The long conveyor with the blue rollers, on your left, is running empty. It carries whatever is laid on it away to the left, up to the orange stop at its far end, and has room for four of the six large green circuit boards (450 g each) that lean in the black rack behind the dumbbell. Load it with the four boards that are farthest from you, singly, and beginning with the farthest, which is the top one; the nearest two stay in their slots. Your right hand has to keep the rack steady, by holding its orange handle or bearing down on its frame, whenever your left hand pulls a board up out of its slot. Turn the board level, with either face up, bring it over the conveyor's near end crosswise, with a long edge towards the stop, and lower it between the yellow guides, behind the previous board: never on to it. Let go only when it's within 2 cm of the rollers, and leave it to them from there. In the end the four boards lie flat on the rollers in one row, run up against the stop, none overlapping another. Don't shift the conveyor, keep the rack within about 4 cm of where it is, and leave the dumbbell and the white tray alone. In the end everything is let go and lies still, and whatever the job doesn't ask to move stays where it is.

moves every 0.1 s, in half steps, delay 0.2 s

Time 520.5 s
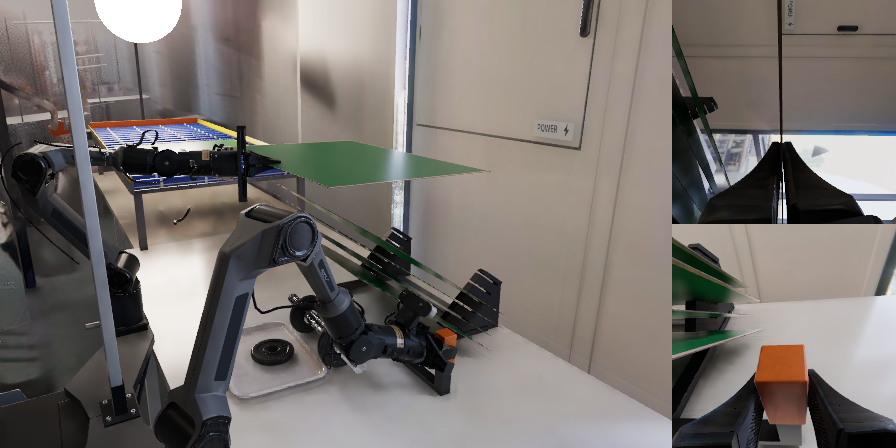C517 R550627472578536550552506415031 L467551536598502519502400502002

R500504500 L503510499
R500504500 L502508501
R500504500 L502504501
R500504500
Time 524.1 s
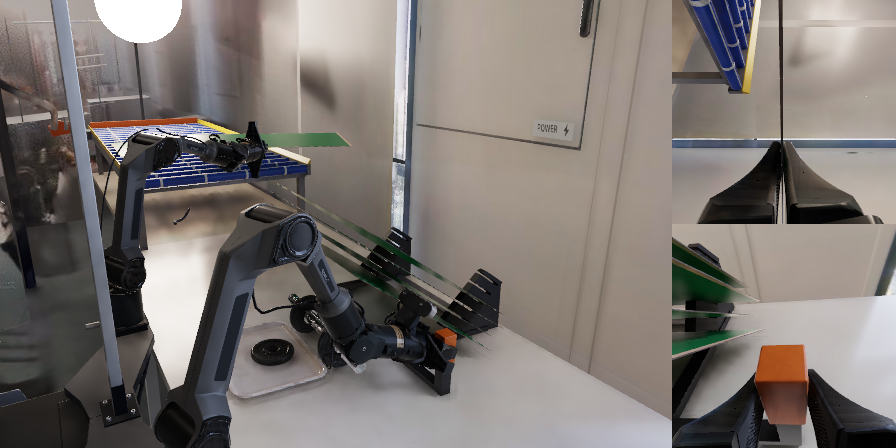C517 R550627472578536551552506415031 L441561657522502598500400502002

R500504500 L397518605503468499499
R500504500 L403518593504472502499
R500504500 L420512570504478502499
R500504500 L435506556504484502499
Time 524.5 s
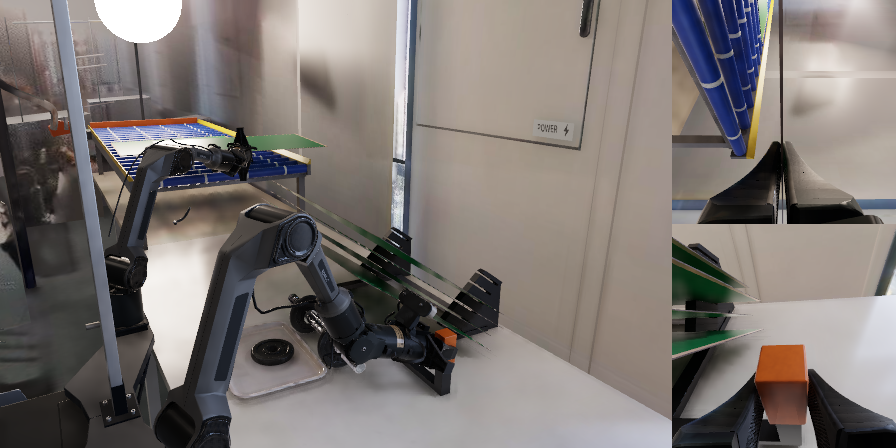C517 R550627472578536551552506415031 L423568678500501600499400501002

R500504500 L457498536502490501499
R500504500 L475492525501496503499
R500504500 L491484511
R500504500 L504478502503506504499
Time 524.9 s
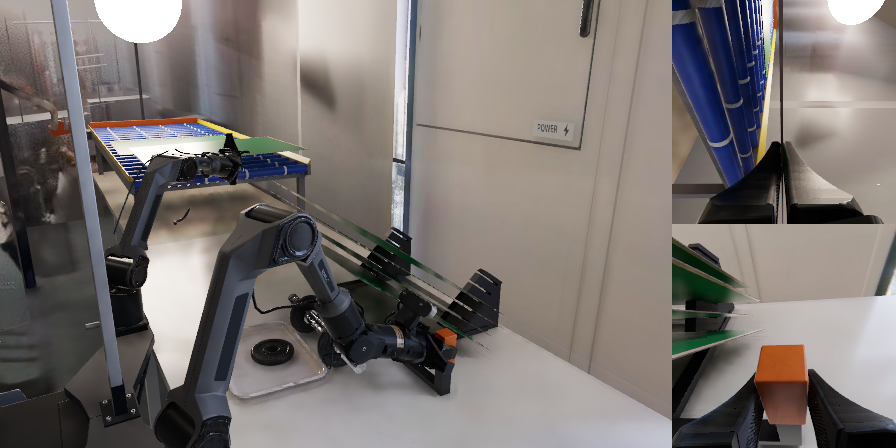C517 R550627472578536551552506415031 L410573688486500599498400500002

R500504500 L510476499503506504499
R500504500 L513476498502508501499
R500504500 L513476498503508504499
R500504500 L513476498501508503499
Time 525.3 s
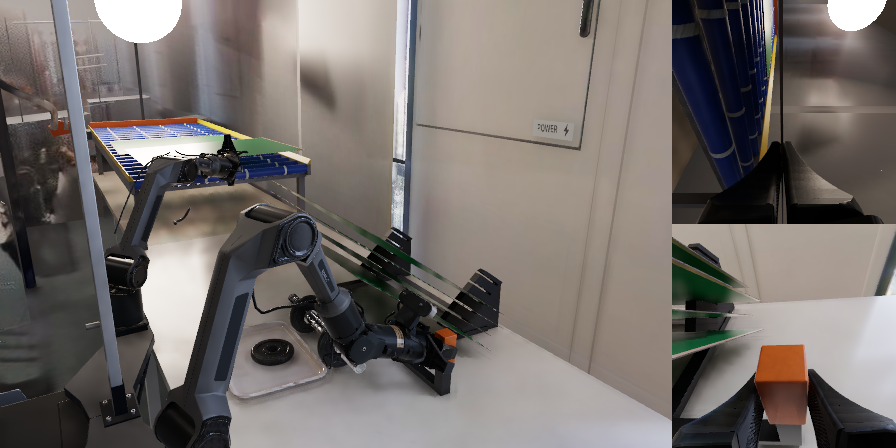C517 R550627472578536551552506415031 L409574689484500599499400500002

R500504500 L513478498501508503499
R500504500 L511480497501506503499
R500504500 L506484497
R500504500 L501488498
